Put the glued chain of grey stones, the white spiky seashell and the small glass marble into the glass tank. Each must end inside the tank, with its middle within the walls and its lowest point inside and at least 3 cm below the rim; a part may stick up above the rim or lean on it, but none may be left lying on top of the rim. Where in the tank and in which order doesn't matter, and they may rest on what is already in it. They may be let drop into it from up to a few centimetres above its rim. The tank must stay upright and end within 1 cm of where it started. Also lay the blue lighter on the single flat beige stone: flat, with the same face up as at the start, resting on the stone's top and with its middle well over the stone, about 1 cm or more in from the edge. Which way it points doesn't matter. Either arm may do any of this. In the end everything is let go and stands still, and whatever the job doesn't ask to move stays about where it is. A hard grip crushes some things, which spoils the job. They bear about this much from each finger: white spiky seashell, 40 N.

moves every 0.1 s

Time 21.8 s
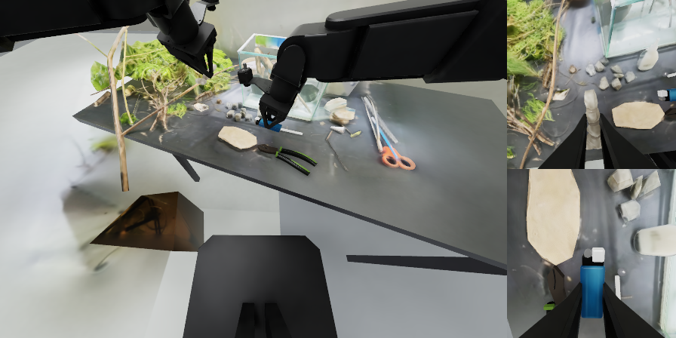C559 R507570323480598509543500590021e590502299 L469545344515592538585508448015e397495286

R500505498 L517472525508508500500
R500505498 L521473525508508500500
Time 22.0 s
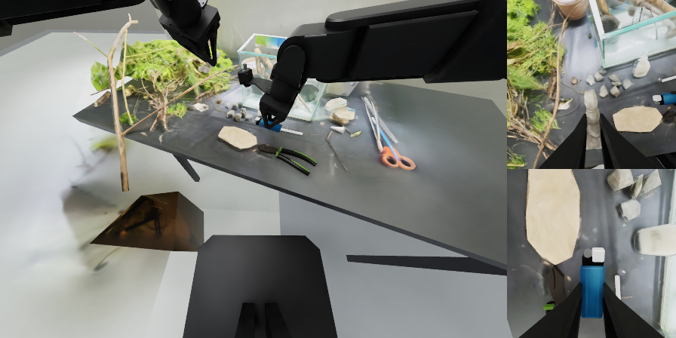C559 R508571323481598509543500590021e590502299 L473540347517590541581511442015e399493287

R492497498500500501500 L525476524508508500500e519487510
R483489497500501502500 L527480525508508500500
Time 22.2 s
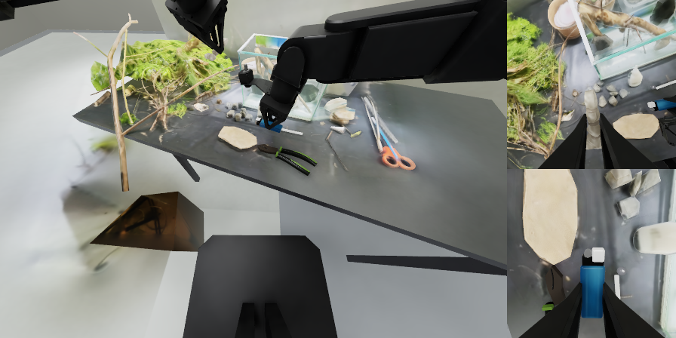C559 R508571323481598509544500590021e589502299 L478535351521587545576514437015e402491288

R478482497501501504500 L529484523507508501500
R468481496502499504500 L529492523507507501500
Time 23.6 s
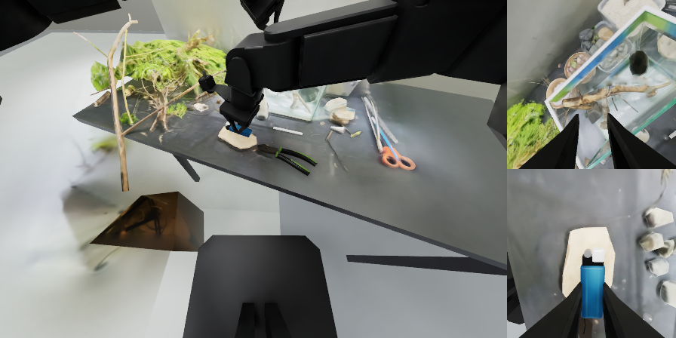C559 R486572321481597512542497591023e569503305 L507531369538573557554533422033e422493300

R498513496497500500515 L477491490502491496500
R498513496497500500510 L484494485501496498500
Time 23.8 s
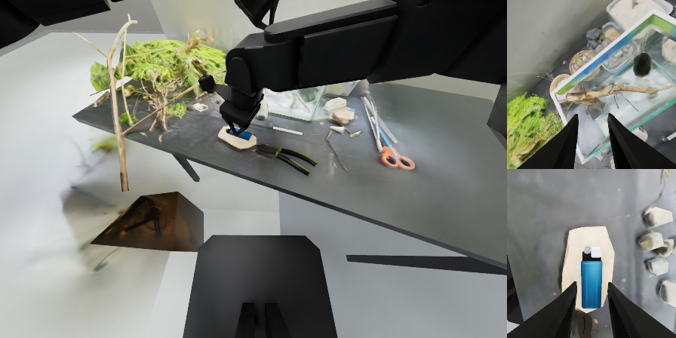C559 R486573321481598512542497591034e569503306 L503529367536572559559532426034e419493299

R498513496497501500500 L480495485502496497500
R498510496 L476492483503492495500
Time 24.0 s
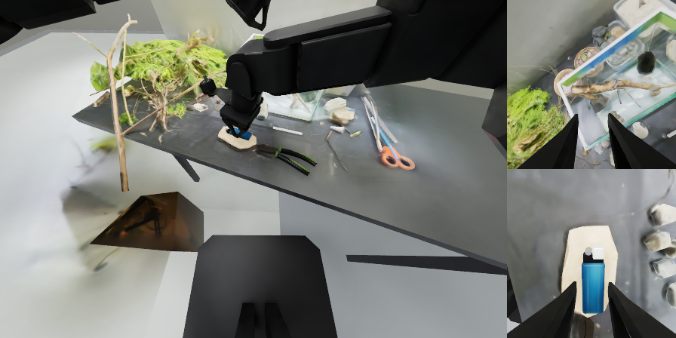C559 R486575320481598510542499591034e569505306 L499528365535570562564531430034e414493297

R499505497 L472492477503493495500
R503495501 L468496479503492496500
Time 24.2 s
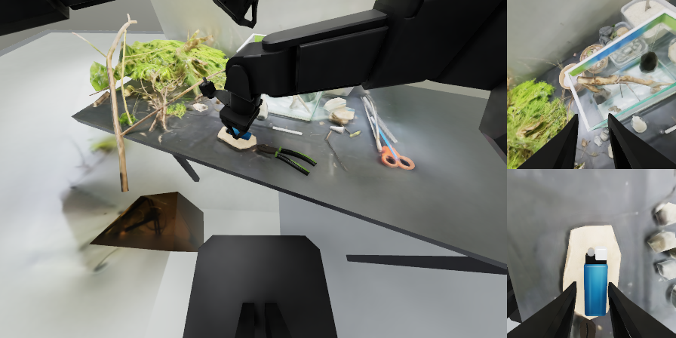C559 R486575320481598510542499591034e569505306 L492526362533567566570529435034e408494294

R506487502500502500500 L469499480503492496500e470514485
R508481505 L472502479503493495500e471517485
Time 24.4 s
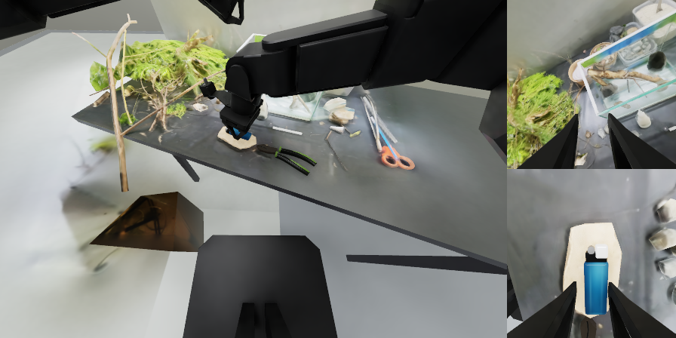C559 R486575319482598508543500590034e569505306 L486524359531564571576529441034e402496291

R514476509502505503500 L471509480502492494508
R523474515503509504500 L470512480502492496508
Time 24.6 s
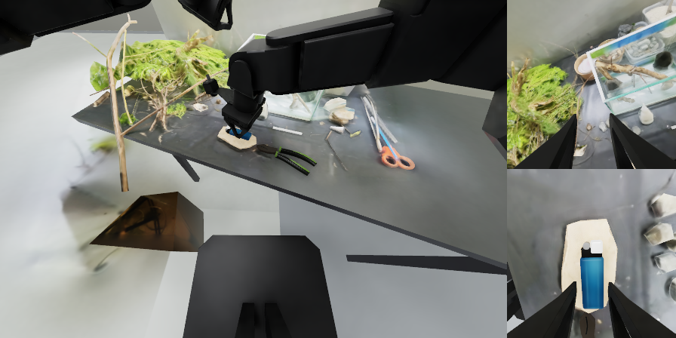C559 R489574321482598508547501588034e572505305 L479526356528561574581526448039e397499287

R529473517504510504500 L471511480502493495500
R528477516505509504500 L473516481502492495507
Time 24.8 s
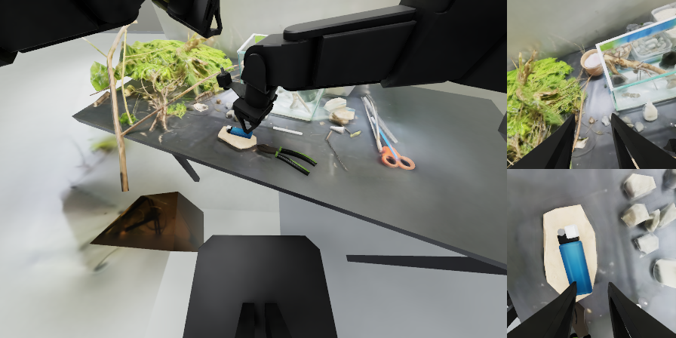C559 R495573323481598510554502584035e578505304 L472527354525558577586524454042e392502284

R528480516506510504500 L473522481502491495507
R530482517506510503500 L477525480501493496500
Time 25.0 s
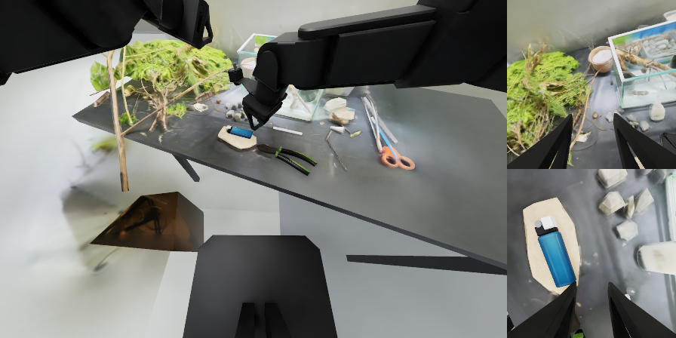C559 R500573326480597513560502580035e583505302 L467530351522556580590521461047e389505281

R529488516505509503500 L480530480501492496508
R528494517505510503500e528506489 L482532482502491495507e490529493
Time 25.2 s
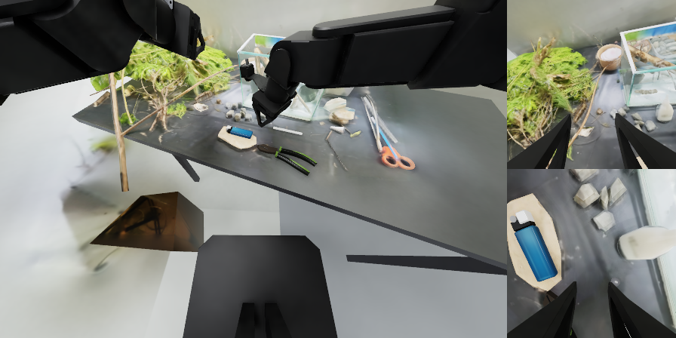C559 R506572330479596518566500576035e588506300 L462534349517552584593519469052e386509279

R528499515504510503500e527511490 L487539480500493496500e492532495
R515501505501506504500 L489541483500493495506
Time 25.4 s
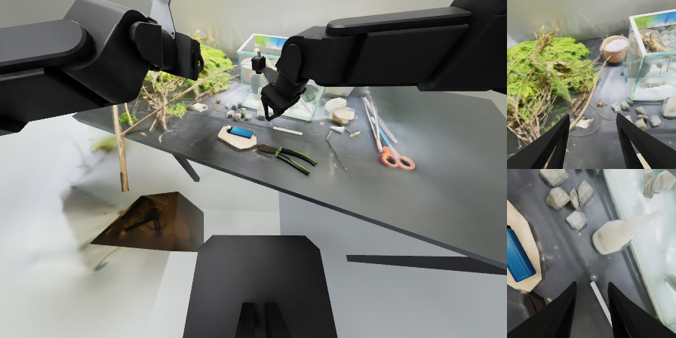C559 R511572333479595522571499571035e592507299 L459541346514550585596515475055e385515279

R506503497 L490536487502492495506
R499497496 L492540487500492495500
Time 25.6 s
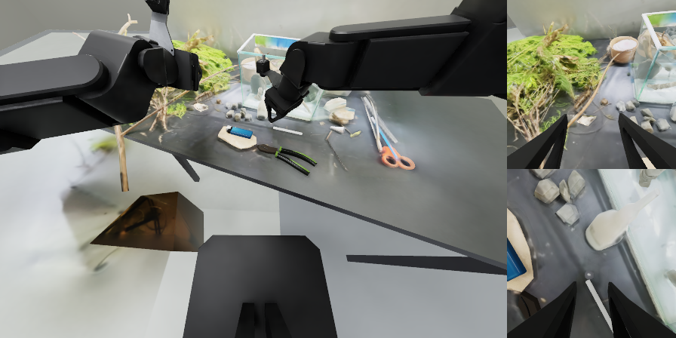C559 R512573333479595522572500570035e593508298 L455547345510547588598511483059e384521278

R499495497 L496543489500492496500
R498495497 L499543493501492496500
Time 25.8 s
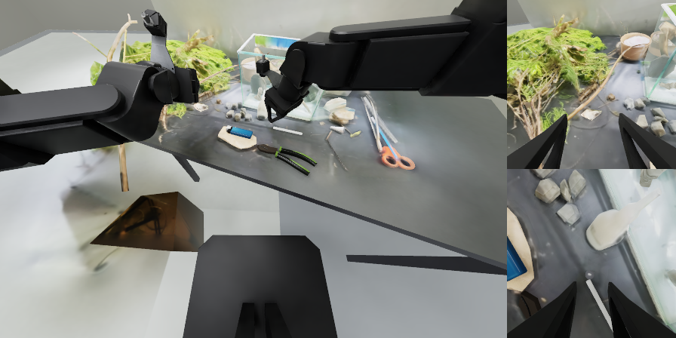C559 R512573333479595522571500570035e593508298 L452553344503544590599509492059e385527278

R498495497 L503542494499494496500
R499496498 L505531496498496497500
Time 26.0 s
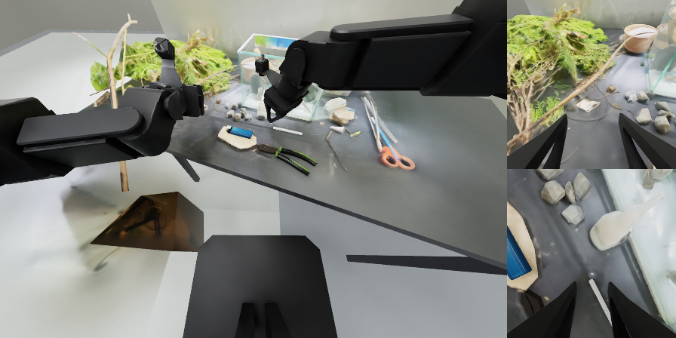C559 R512572333478595522571500571035e593508298 L453561342502545589600506495059e387533279

R500498499 L500521503500496498500e507528499
L498516508502495498500e507529498
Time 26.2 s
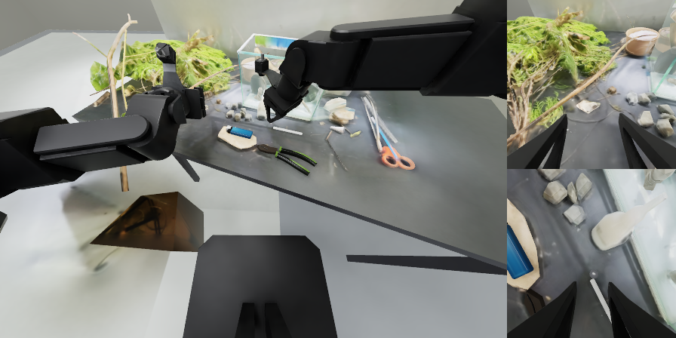C559 R511572332478595522571500571035e593508298 L453562343500542591600504498059e388537279

L498526506498494497500
L500521505499496498500
